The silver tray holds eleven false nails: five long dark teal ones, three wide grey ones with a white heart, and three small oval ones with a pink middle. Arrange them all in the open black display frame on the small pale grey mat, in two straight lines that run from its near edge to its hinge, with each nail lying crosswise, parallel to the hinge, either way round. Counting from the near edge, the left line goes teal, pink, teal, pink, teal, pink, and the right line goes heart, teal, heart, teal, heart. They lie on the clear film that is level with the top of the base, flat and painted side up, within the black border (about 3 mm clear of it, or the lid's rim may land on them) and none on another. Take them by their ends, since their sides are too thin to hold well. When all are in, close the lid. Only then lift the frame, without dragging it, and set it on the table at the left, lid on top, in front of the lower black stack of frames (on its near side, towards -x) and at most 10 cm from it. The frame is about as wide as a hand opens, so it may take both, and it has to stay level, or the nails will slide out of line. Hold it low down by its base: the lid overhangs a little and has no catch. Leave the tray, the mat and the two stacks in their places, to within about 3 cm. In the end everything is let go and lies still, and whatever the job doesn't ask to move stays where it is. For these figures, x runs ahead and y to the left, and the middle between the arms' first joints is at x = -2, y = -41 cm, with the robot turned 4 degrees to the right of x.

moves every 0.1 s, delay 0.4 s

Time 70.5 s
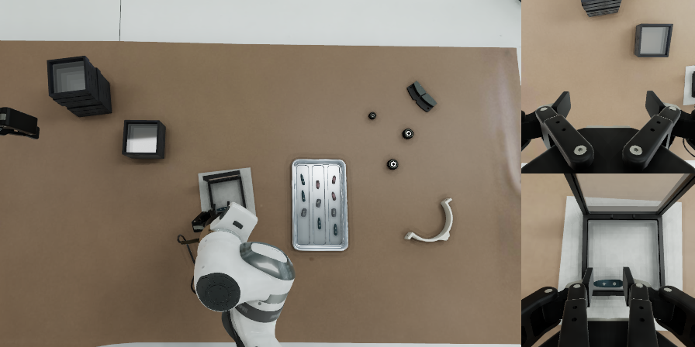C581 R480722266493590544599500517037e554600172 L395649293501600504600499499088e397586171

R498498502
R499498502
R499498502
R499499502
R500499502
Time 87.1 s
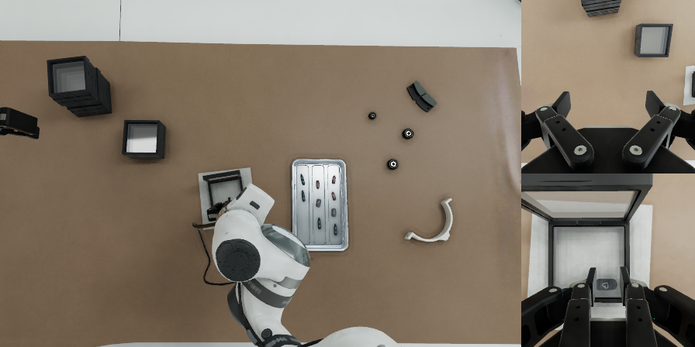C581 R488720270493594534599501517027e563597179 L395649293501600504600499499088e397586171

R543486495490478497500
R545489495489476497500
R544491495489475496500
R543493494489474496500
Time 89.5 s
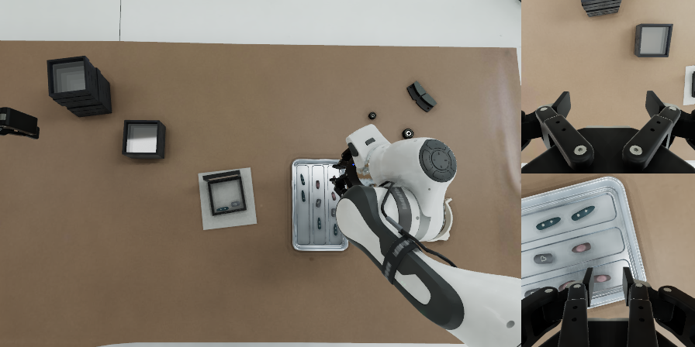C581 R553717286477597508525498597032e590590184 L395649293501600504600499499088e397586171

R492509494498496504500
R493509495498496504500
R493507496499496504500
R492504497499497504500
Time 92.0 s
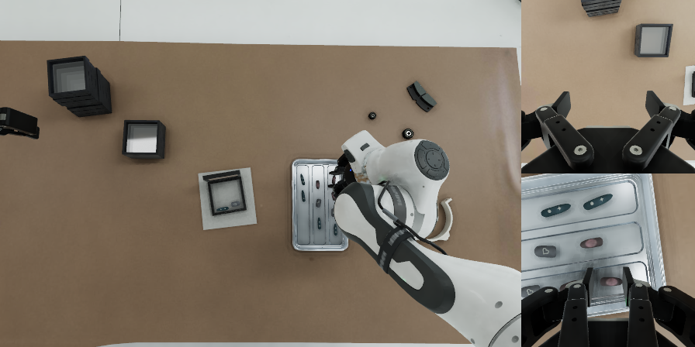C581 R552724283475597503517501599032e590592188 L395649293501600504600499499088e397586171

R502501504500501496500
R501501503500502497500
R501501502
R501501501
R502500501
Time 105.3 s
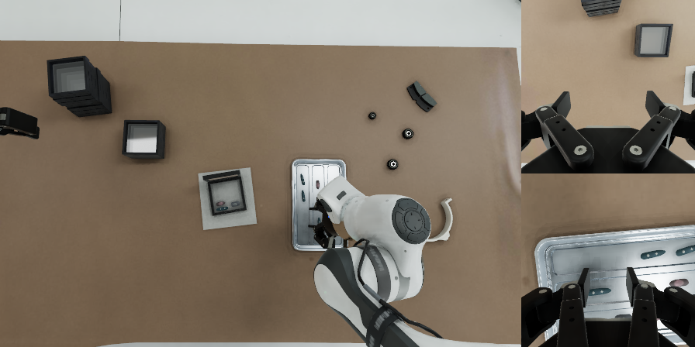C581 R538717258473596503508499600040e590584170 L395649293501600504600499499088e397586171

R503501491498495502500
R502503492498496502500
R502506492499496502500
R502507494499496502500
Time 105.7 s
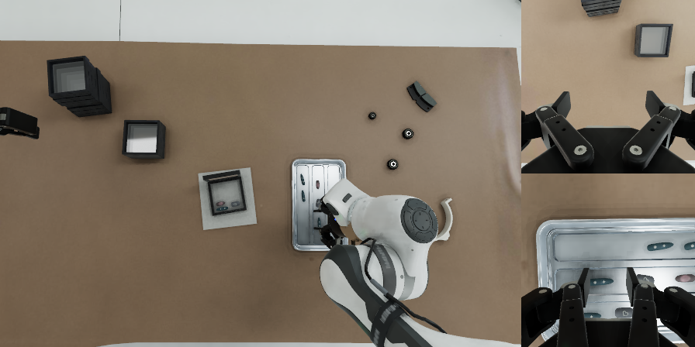C581 R541719257473596501502499600040e591584170 L395649293501600504600499499088e397586171

R501506495499496502500
R501504498499497502500
R500503499500497502500
R500501499500497502500
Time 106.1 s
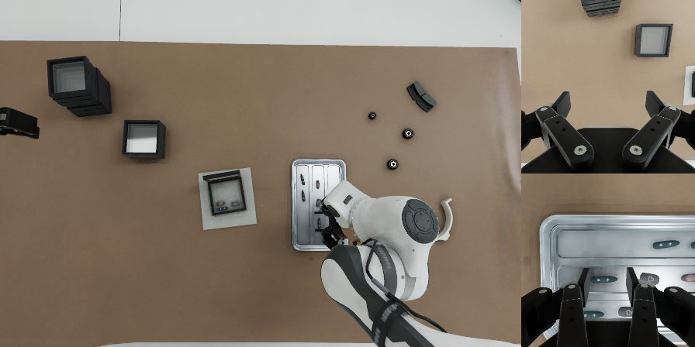C581 R541720255472596500500500600040e591584170 L395649293501600504600499499088e397586171

R499501499500498502500
hold
hold
hold
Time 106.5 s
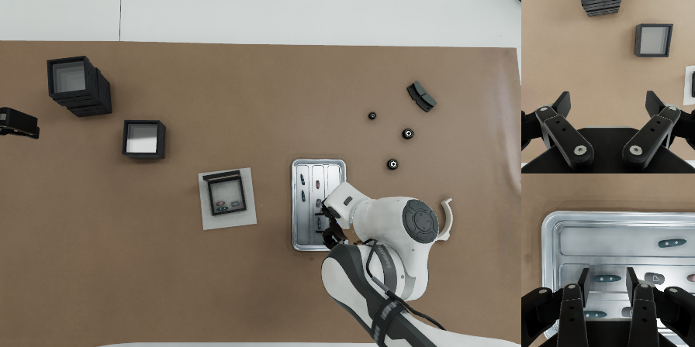C581 R542721255472596499500500600040e590584170 L395649293501600504600499499088e397586171

hold
hold
hold
hold
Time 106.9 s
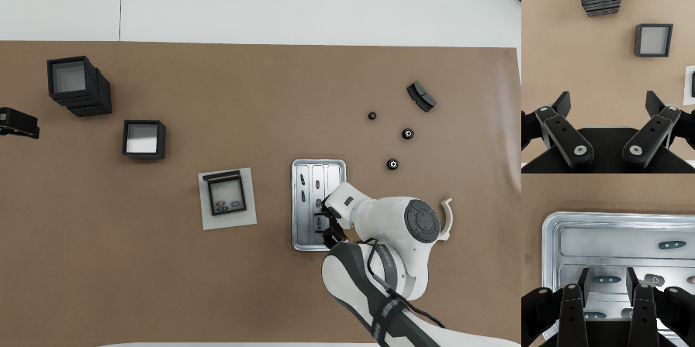C581 R541721255471596499498500600040e590584171 L395649293501600504600499499088e397586171

R500502499499500499500
R500505500500500497500
R500505500
R500506500
R499507501
R499506501
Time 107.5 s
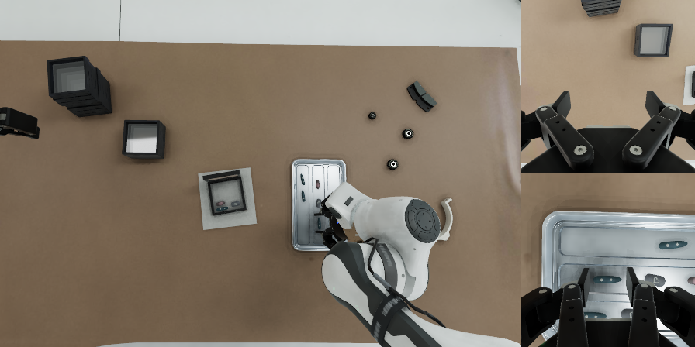C581 R542722255471596499498500600040e590584171 L395649293501600504600499499088e397586171

R499505502
R498504502
R498502502
R497501502
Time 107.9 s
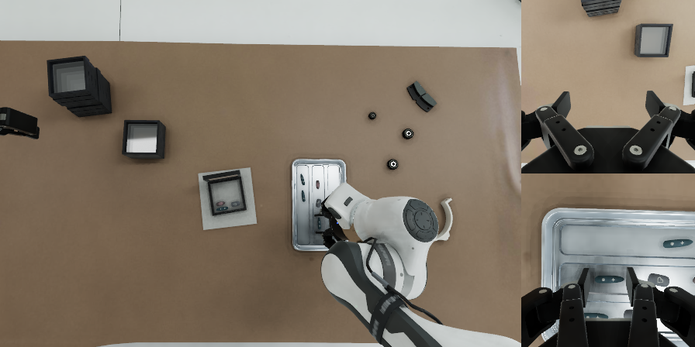C581 R542723254471596498498501600040e590585172 L395649293501600504600499499088e397586171

R497501502
R497501502
R498501501
hold
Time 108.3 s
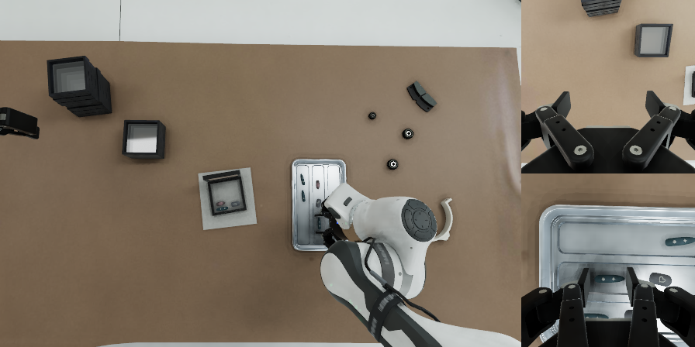C581 R542724254472596498498501600040e590585172 L395649293501600504600499499088e397586171

hold
hold
hold
hold
hold
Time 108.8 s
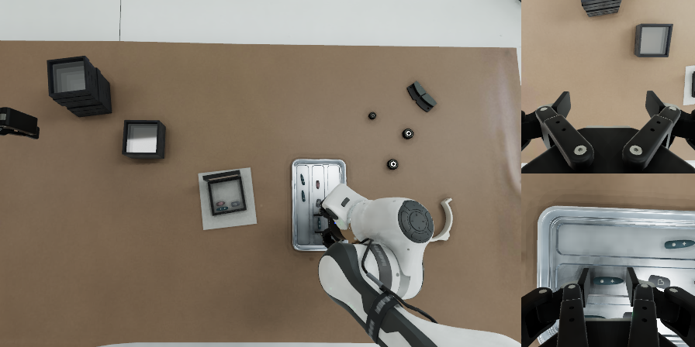C581 R542725255473596499497500600040e589585172 L395649293501600504600499499088e397586171

R500500501499500500460
R500500501499500500460
R499500501499500500461
R500498499499500500472
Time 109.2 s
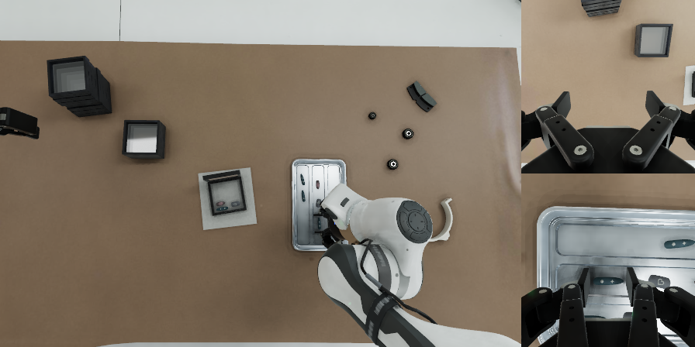C581 R542725255473596499498500600040e589585172 L395649293501600504600499499088e397586171

R500498499499499501472
R500498499499499501472
R500498499
R500498499
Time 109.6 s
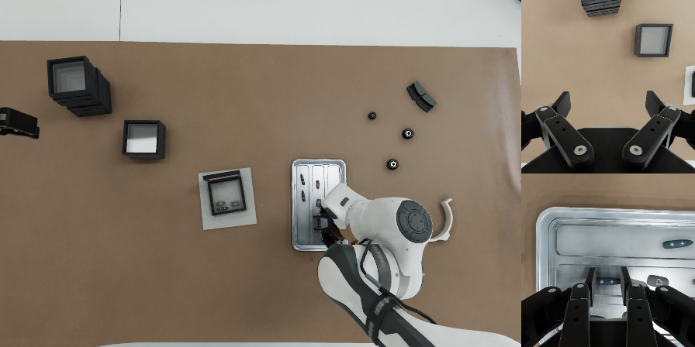C581 R542724255473596500498500600028e589585172 L395649293501600504600499499088e397586171

R500498499
R500498499
R500498499
R500498499
R500498499
R501498500
R501498500
R501498501
R501498501
hold
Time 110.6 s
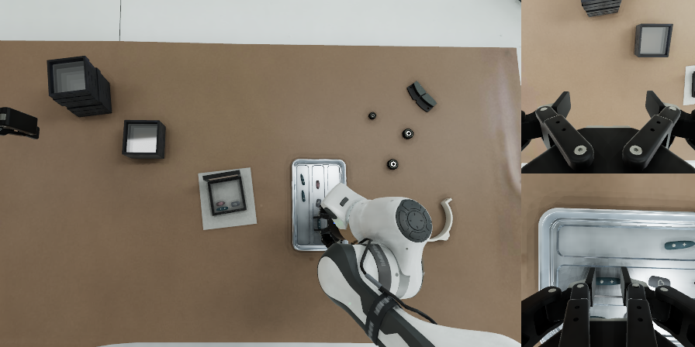C581 R541724254473596498498501600028e589585172 L395649293501600504600499499088e397586171

hold
hold
hold
R500497498
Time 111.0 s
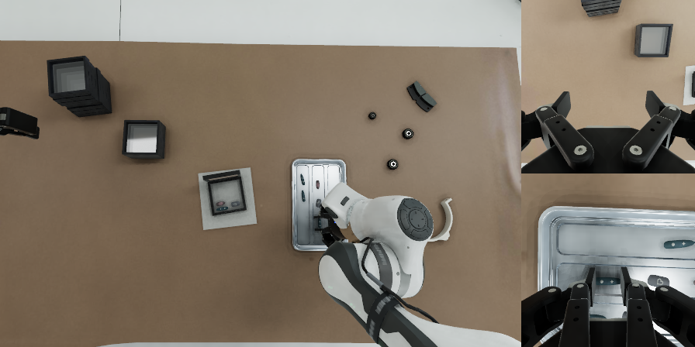C581 R542724255473596498497501600028e589585173 L395649293501600504600499499088e397586171

R500494497
R498486497500501500490
R496477498501503500490
R492472500501506499490
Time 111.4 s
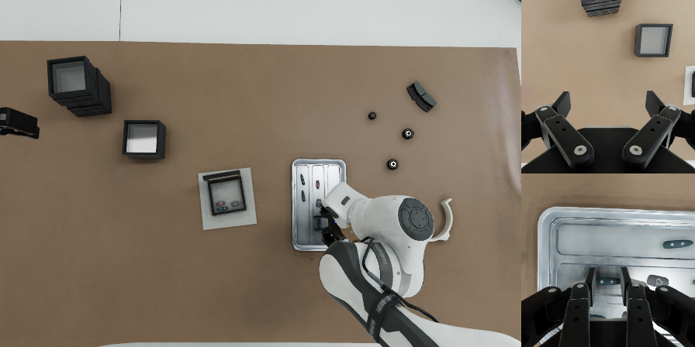C581 R542724255473596498497501600028e590585172 L395649293501600504600499499088e397586171

R489471500500509499490
R482475501500513497490
R477479502500515496490
R470486504500519495490
R465490506500522494490
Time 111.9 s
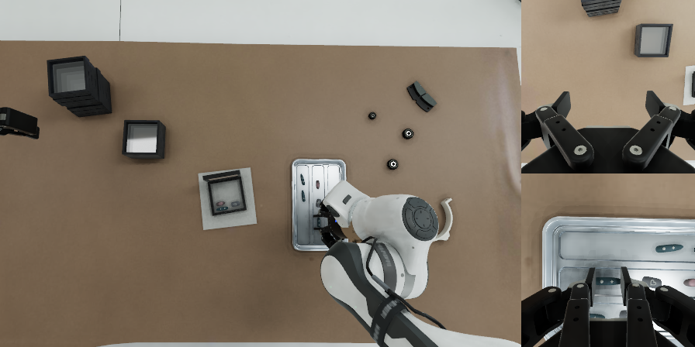C581 R540718256471596499501501600028e591584170 L395649293501600504600499499088e397586171

R461495509500524493490
R458499512500526493490
R455504515499527493490
R454509517499527494490
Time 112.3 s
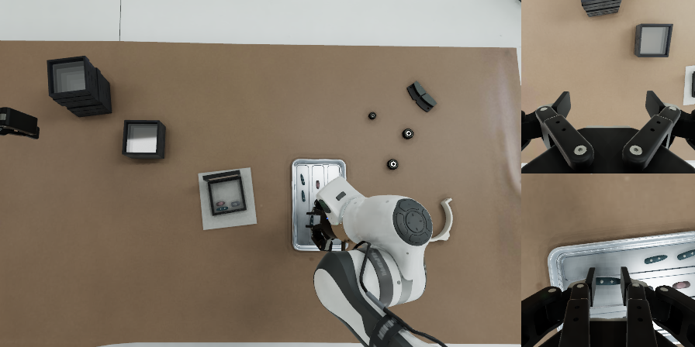C581 R533713257473596502516502599028e591583167 L395649293501600504600499499088e397586171

R453511519499527495490
R453512519499527496490
R453511518499527497490
R454509518500527498490
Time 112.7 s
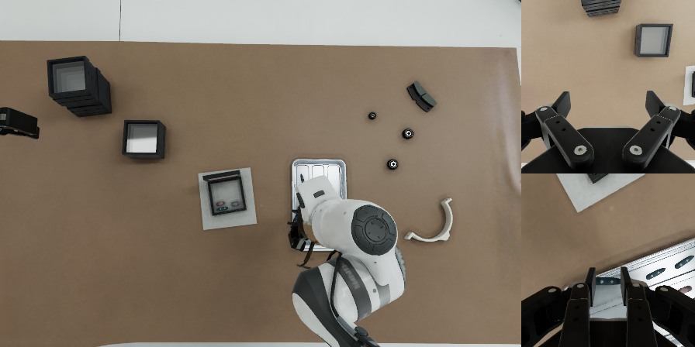C581 R521709259481598508544502590028e587585169 L395649293501600504600499499088e397586171

R455508518502527499490
R456507518504527500490
R456508517505527500490
R455508516506527501490
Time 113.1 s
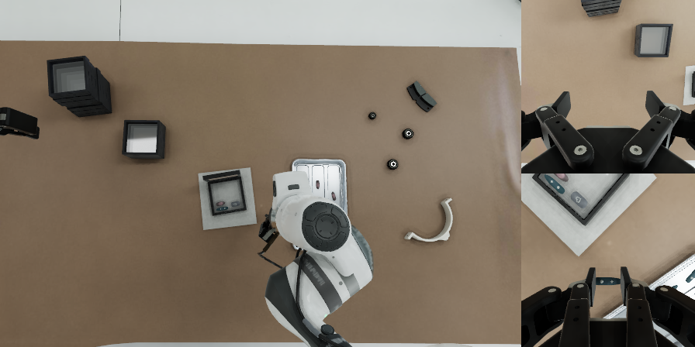C581 R508710262485598510567503574028e581588175 L395649293501600504600499499088e397586171

R455509516506527501490
R456510516506525501490
R467510514506518500490
R471512513505515499490
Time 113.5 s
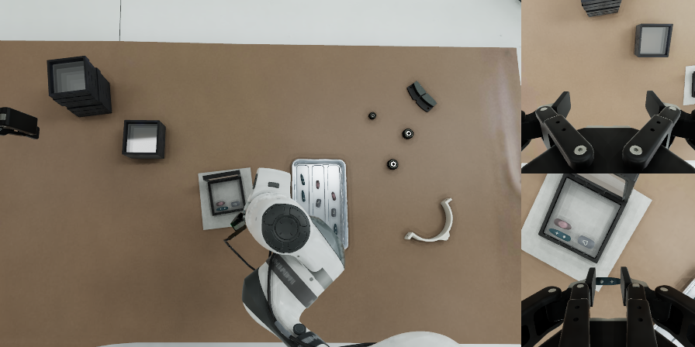C581 R497710266487598516585502553028e575591179 L395649293501600504600499499088e397586171

R475513512504514499490
R478512510504512499490
R479513509504510499490
R481513508504509498490
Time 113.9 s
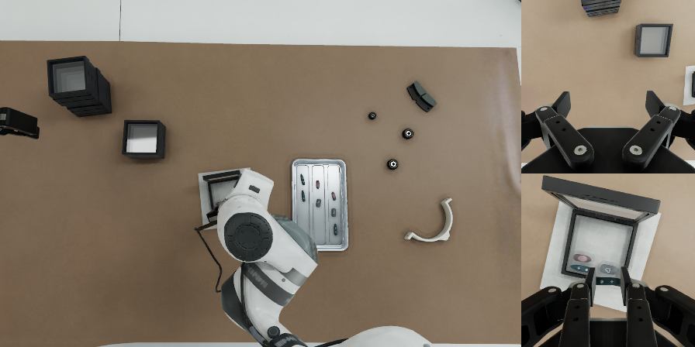C581 R487711268490597522594502534028e569595181 L395649293501600504600499499088e397586171

R483513507504508498490
R486512507503506498490
R488513506503505499490
R490514506503504499490
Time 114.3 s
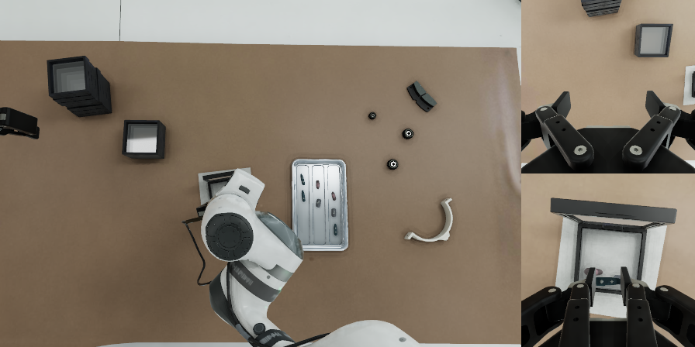C581 R482713270492597523597503524028e565598182 L395649293501600504600499499088e397586171

R490515505504503499490
R490514504504503499490
R490512503504502499490
R490509504504502499490
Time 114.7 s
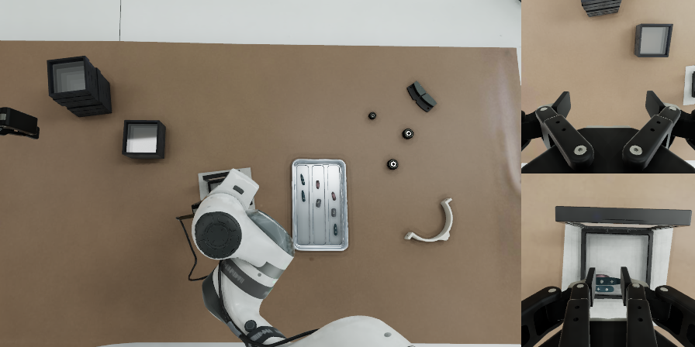C581 R481715271493597523598502519028e563600183 L395649293501600504600499499088e397586171

R491507504504501499490
R491506504504501499490
R492507504504501499490
R492507503503501500490
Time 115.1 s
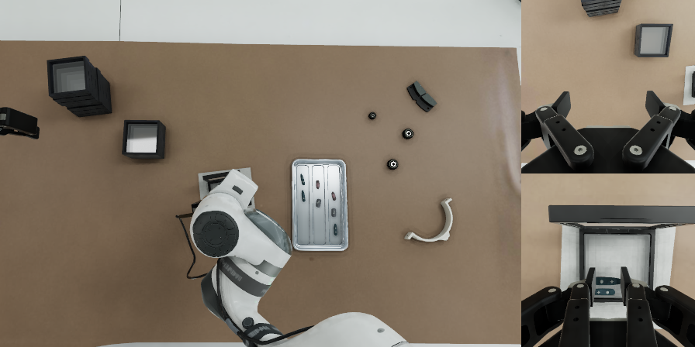C581 R480717271494597523598502518028e562601184 L395649293501600504600499499088e397586171

R494505502
R496503503
R499500502
R501498501
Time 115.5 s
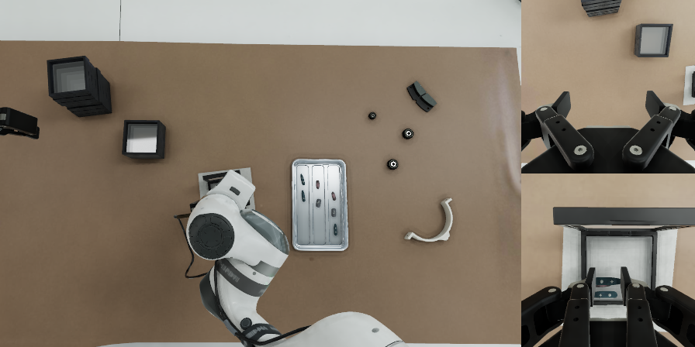C581 R479718271495597525599500517028e561602184 L395649293501600504600499499088e397586171

R501498500
R501498499
R501498499
R501499498
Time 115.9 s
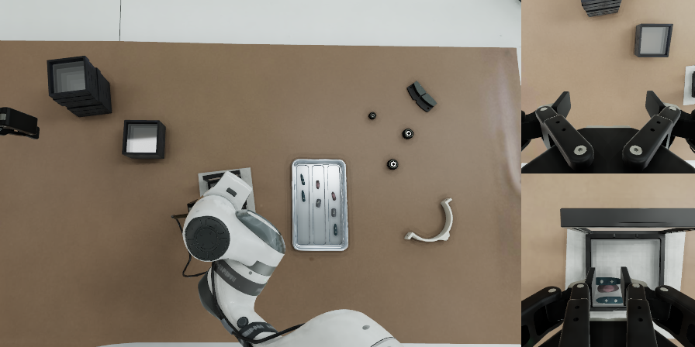C581 R478719272495596526599501517028e559603184 L395649293501600504600499499088e397586171

R501499498
R501499498
R501499498
R501499498
R501501498
R501504499
R501506499
R501508499
R501508498
R501509498
R501509499
R501509499
R501508499
R501507499
R501507499
R501507499
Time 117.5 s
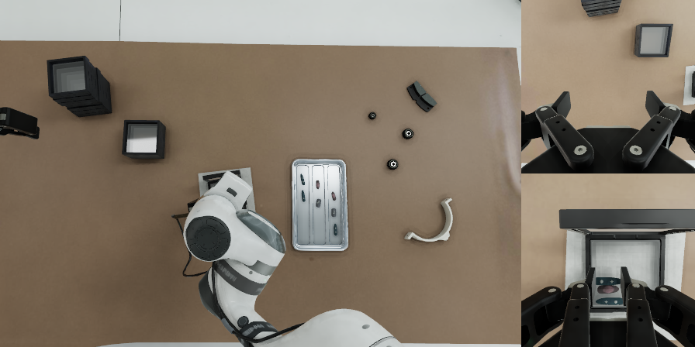C581 R478719272495596527599501517028e559603185 L395649293501600504600499499088e397586171

R501506499
R501504500
hold
hold
hold
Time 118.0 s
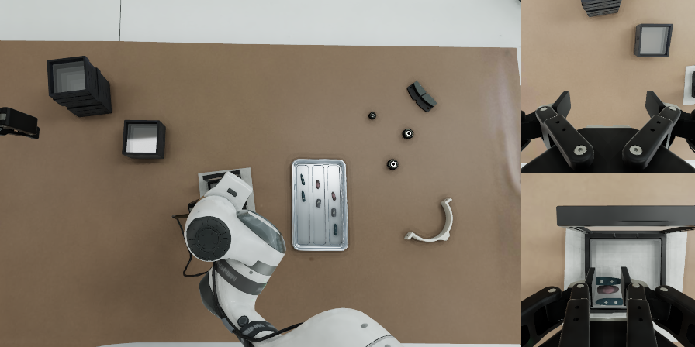C581 R478721272495596526599501517028e559603185 L395649293501600504600499499088e397586171

hold
hold
R499500500
R499500501
R499501501
R499500501
R498500500
R498500500
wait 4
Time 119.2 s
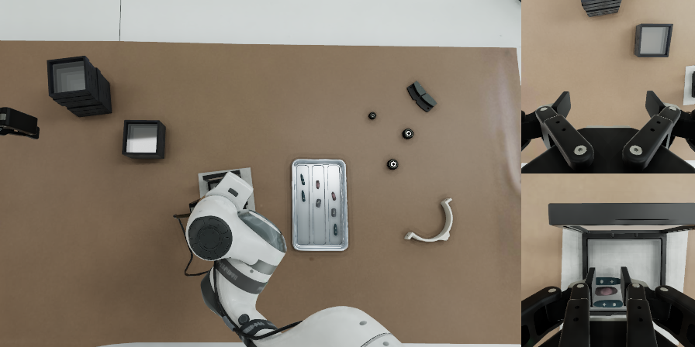C581 R478721272495596526599501517028e559604185 L395649293501600504600499499088e397586171

hold
hold
hold
hold
hold
hold
R500501501
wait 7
R500499500500500499514
R500499500500500499507
R500498500500500499507
R501498499
R501496499
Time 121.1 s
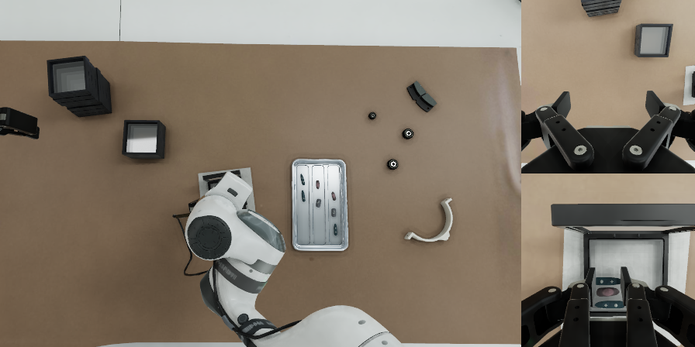C581 R478721272495596526599501517028e559604185 L395649293501600504600499499088e397586171

R502495498
R504489498500499499500
R506484497500498499500
R512480494499495499500
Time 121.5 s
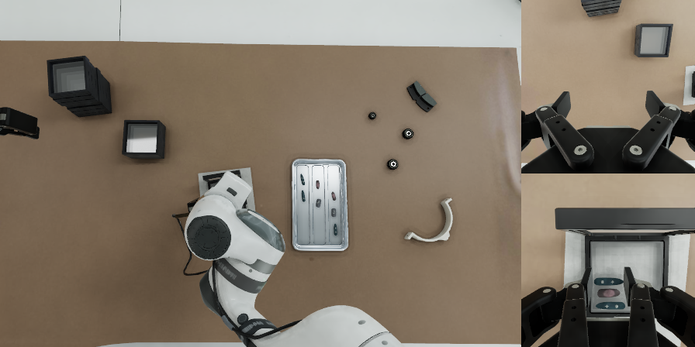C581 R477721272494596527599501517035e559604185 L395649293501600504600499499088e397586171

R519477492499492499500
R528477488498487499505
R537479484497484499505
R546483478496481498505
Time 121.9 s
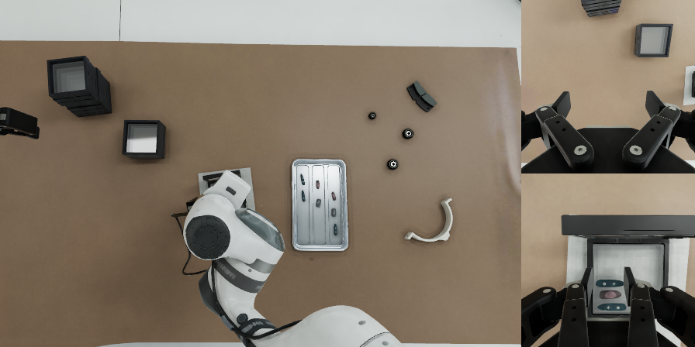C581 R477719273494596528598501518035e560603185 L395649293501600504600499499088e397586171

R551486474494478499500
R553489471493476499500
R555492470493474500500
R555493470494474499500
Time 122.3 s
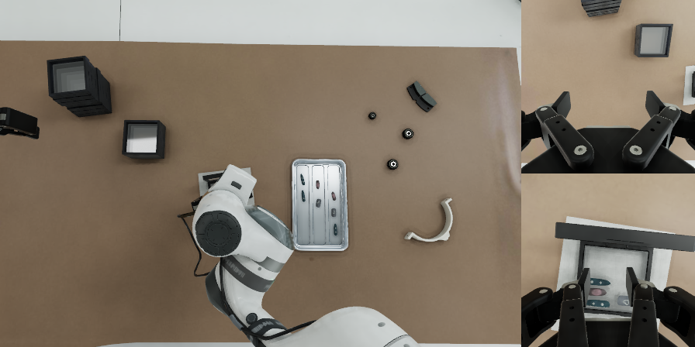C581 R483715274493596526595499531040e565600185 L395649293501600504600499499088e397586171

R555494469495473499500
R554495469496473500500
R553495468496474501500
R540494473498482501500
